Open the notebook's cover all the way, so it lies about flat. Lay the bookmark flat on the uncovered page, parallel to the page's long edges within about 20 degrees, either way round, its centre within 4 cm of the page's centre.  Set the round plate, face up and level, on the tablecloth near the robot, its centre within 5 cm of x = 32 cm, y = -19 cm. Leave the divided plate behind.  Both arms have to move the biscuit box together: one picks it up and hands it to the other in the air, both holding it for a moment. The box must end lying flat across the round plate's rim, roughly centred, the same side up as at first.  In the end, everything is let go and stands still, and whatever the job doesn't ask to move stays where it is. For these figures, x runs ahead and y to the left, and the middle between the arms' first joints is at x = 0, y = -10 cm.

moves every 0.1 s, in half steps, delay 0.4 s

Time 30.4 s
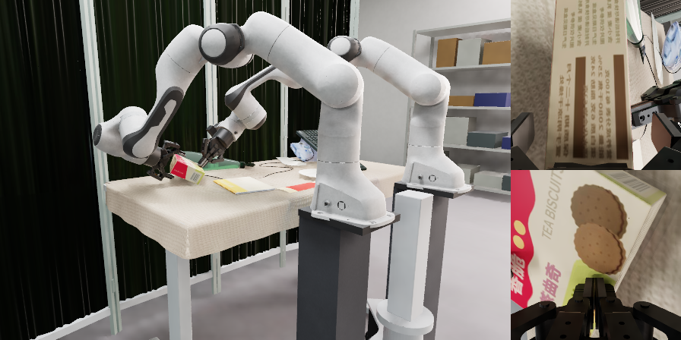C511 R448561601443566452551575542002e581463609 L429561594561542568549413510085e481463518

R506510500 L500500500500500500460
R506510500 L500498500500500500460
R506510500 L501498498500500500460
R510496501 L502496501500500500460
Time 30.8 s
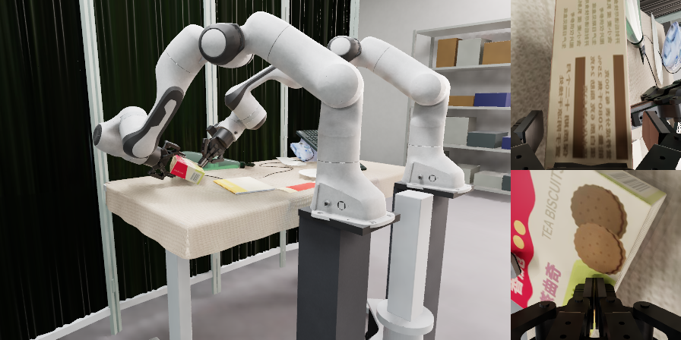C511 R448561601443566452551575542002e581463609 L429561594561542568549413510067e481463518

R513480503 L502494501500500500460
R527456505 L502490501500500500460
R532440506 L501490498
R533440505 L500492497
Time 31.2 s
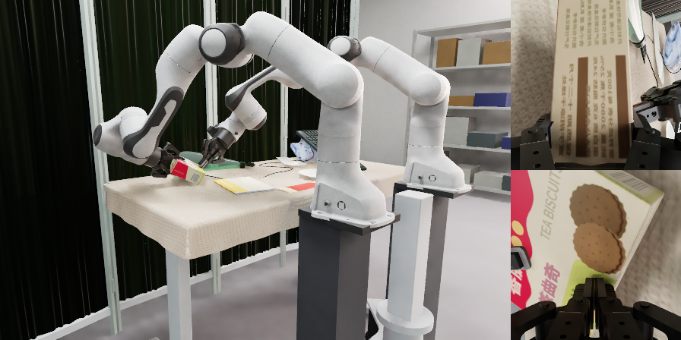C511 R448562601443566452551575542002e581462610 L429561594560542568549413510045e481463518

R542436507 L498468499
R553426509 L498446499
R540444506 L500456497
R516476500 L503488497
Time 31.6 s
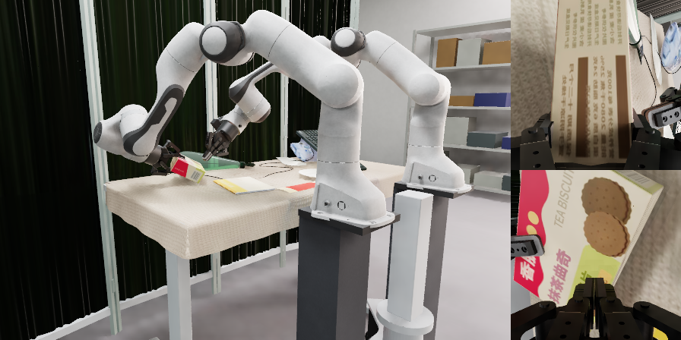C511 R453553603443567452552574542002e586454610 L429559594560542568549413510044e482461518

R497512495 L503516497
R496510499 L500512500
R497492503 L494500500
R499492502
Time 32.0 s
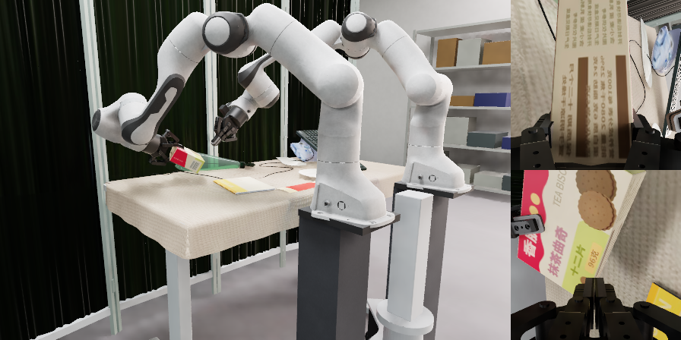C511 R460541604443567452551575542002e593442610 L429550594560542568549414510044e484456517

hold
R503504500
hold
hold
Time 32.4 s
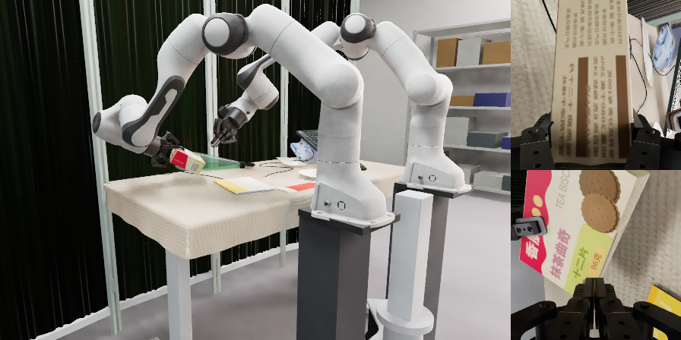C511 R460542604443567452551575542002e593443610 L429552594560542568549413510044e483457517

hold
R523492507496502507540 L526490504502496494490
R548486515492502512540 L553480507505490488490
R571484522490502515540 L570472508508488485490
R569482521487500515540 L567472506506488487490
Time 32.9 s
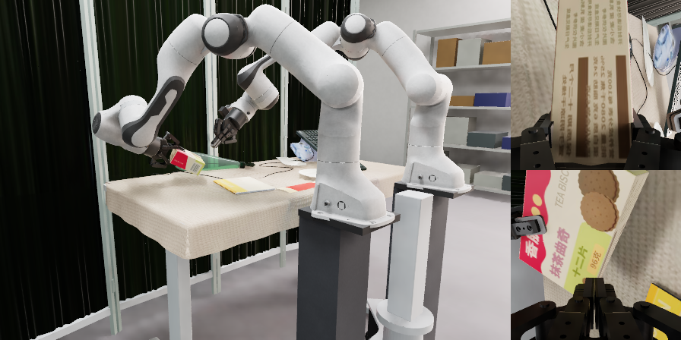C511 R460543604443567452552574542002e594443611 L429552594560542568549413510044e484457517

R560482513487502515540 L562474509506488487490
R562484514490502515540 L563476507506486487490
R563482516490502515540 L564476509505486488490
R563480516488500516536 L563474507505488488490
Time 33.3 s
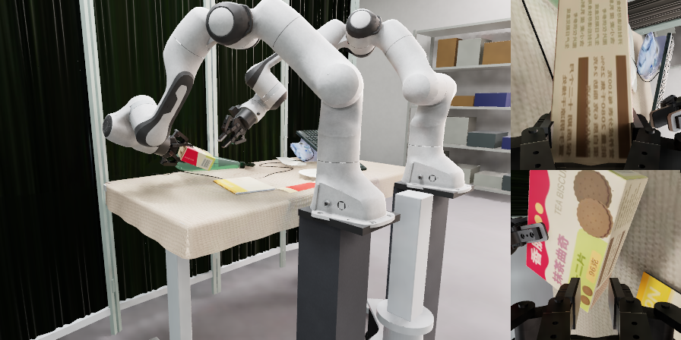C511 R469540607437559450546581537027e601439615 L439548595560535572541409510044e487450516

R562482517488500516527 L563474507506488487490
R562482517488502514518 L563474507506488487490
R562482514488502514509 L564476506506486487490
R560480513490500515500 L563474507505488488490
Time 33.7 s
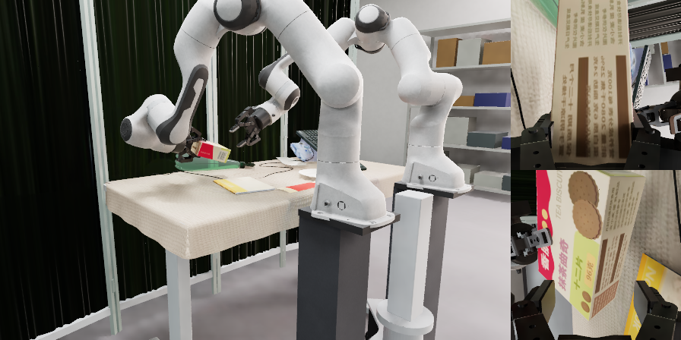C511 R482537611431548446538588530063e611434620 L452543597556526578531405509044e493441514

R555484513488500516500 L564474509506488490490
R549486514488502516500 L563474507505488488490
R542488510490502515500 L563474507506486487490
R539488507490502515500 L563474507506486487490
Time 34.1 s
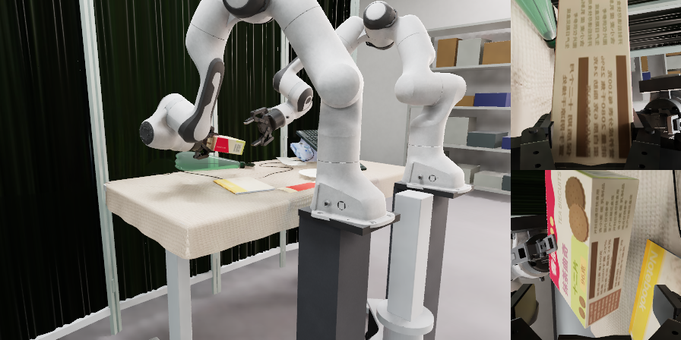C511 R494533615426536444528593522085e620431623 L465538598552517584521403507044e499433512

R533488508488500514500 L563474507506488487490
R530490508488502514500 L561474506506488487490
R526492507490502515500 L554476505506488487490
R524494506488502516500 L551478505506488487490
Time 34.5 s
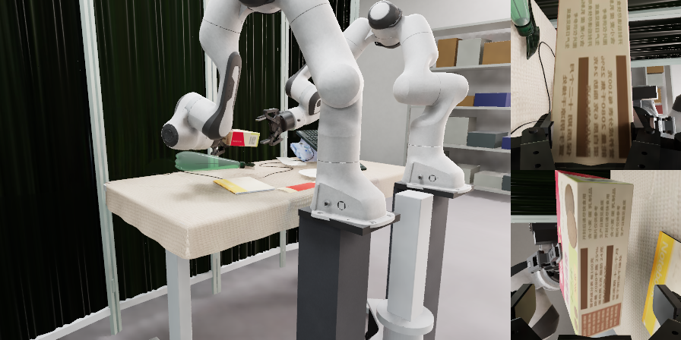C511 R503531618422523442518597514085e627430625 L477533600546509588512401505044e505427511

R522494506488500516500 L546488514504492493490
R520496507490500515500 L540494522
R511496502493500508500 L521498518
R504498498 L517498515
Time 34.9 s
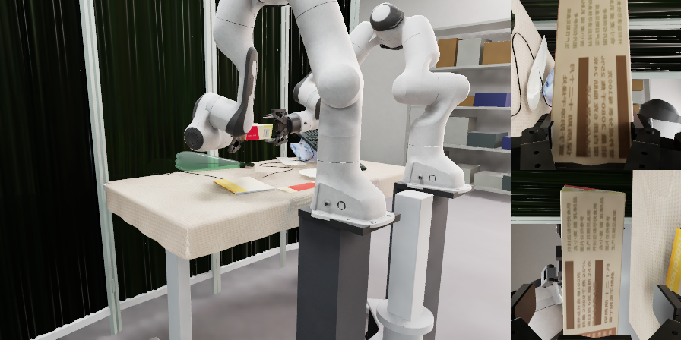C511 R509528619419510442508600506085e631431629 L489529601539501592501400501044e512423511

R498498496 L516500509
L519500512
L516500512
L512498508
